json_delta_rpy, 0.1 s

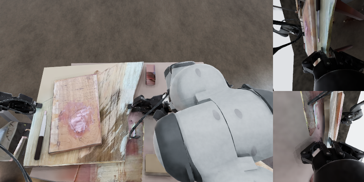R 579 -13 32, 15 85 -51, 10 50 86, 31. L 589 412 30, 5 -86 -51, -3 50 -86, 31. Camera 119 -25 853, 56 -1 -83, -1 -100 0

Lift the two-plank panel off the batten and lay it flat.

{"right": {"position": {"x": -0.3, "y": 0.2, "z": 0.5}, "grip": 0.00}, "left": {"position": {"x": -0.4, "y": 0.2, "z": 0.4}, "grip": 0.00}}
